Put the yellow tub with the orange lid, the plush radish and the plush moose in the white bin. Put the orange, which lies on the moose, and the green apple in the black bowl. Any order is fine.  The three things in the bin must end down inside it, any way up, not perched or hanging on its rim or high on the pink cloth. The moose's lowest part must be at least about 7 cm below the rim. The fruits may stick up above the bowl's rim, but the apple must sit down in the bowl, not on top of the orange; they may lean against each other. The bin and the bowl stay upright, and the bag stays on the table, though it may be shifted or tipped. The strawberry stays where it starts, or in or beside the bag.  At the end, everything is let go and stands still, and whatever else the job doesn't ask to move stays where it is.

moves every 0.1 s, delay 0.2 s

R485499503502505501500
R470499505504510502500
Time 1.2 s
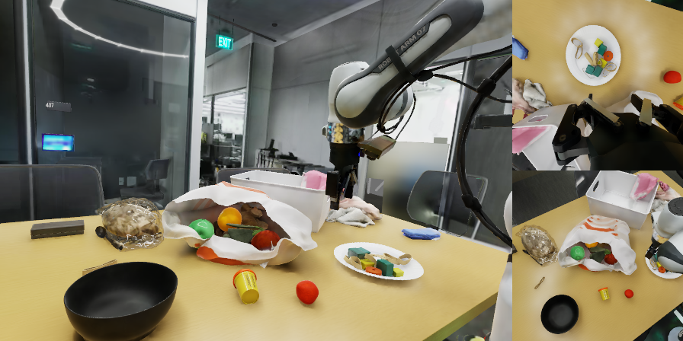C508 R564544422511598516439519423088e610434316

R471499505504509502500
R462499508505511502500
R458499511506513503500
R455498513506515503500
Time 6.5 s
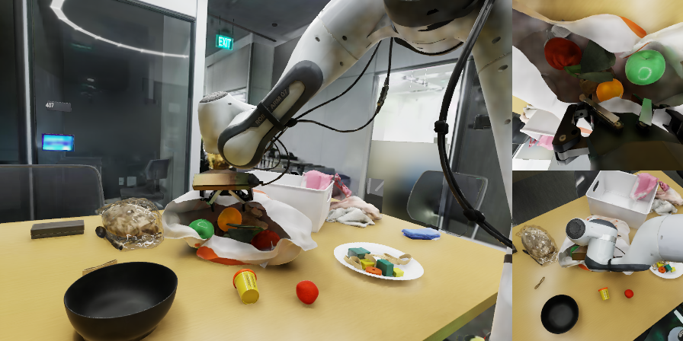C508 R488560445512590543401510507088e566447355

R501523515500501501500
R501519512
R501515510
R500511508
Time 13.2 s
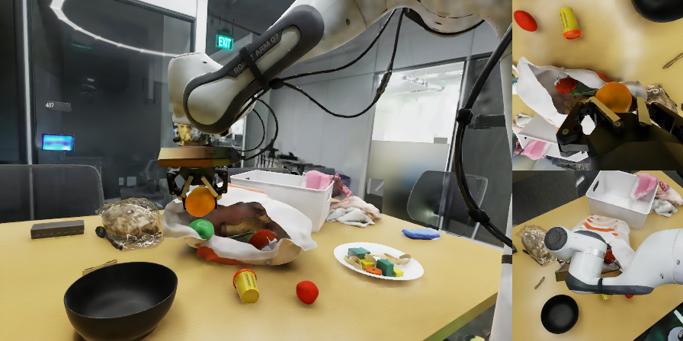C508 R472549410506596527401509493071e568442344

R498497459495495499490
R496498454494494499490
R500497463495495499490
R499497461495495499490
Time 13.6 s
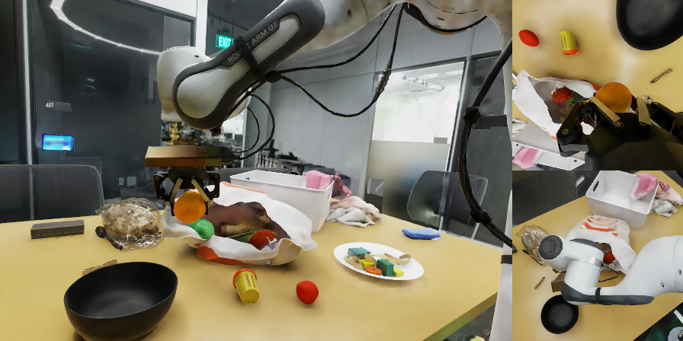C508 R468549398505597522401508488071e568441342

R499497460495495499490
R497498455494495499490
R499497463496496499490
R499497462496495499490
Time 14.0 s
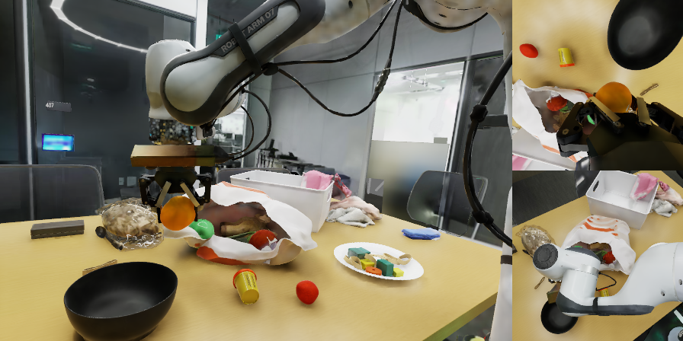C508 R465550387503599517402506483071e568441340

R498498461495495499490
R496498456494495499490
R499498465496496499490
R498499464496495499490
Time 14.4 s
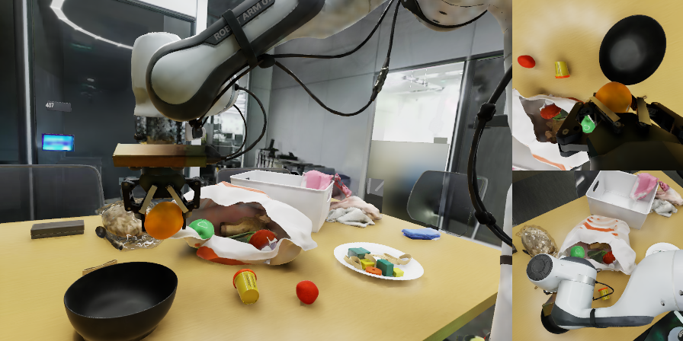C508 R461551375502599512403505478071e567441339

R496500462495495500490
R494502456494494500490
R496502465495496500490
R496513468496496500490
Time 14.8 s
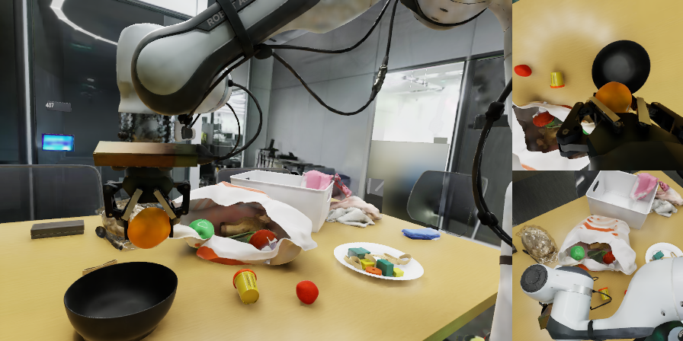C508 R458551364501600507404503473071e566441337

R495523471496496500490
R493532470495496500490
R493541477496497501490
R495544485497498501490
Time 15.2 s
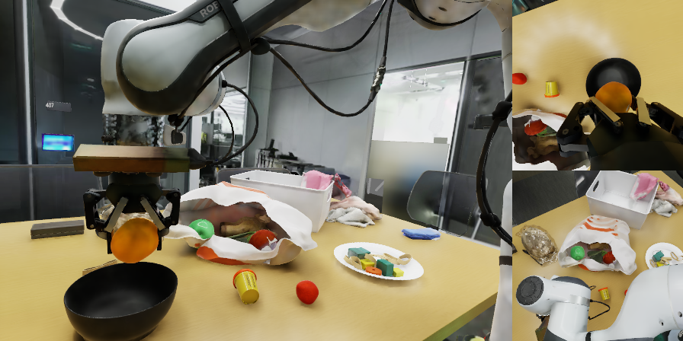C508 R456554354501600503405502469071e565441336

R497542493
R499535498
R499524501
R499519503
